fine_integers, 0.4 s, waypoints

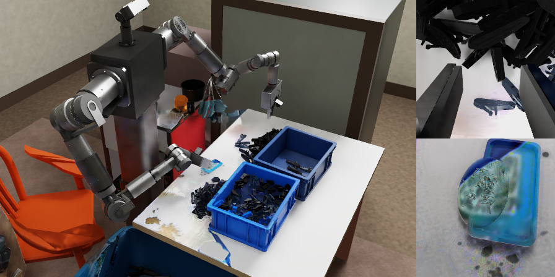R 274 85 59, 15 72 -67, 98 -21 -1, 80. L 507 396 183, 1 0 -100, -12 -99 0, 28. Camera 874 -1473 1332, -28 78 -56, 94 34 0
27436,8483,5870,-19373,-15507,-8409,8000,50665,39552,18306,-31349,1963,-138,2840

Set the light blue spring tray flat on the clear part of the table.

27495,7369,9049,-19413,-15472,-8658,7998,50676,39540,18293,-31340,1959,-125,2930
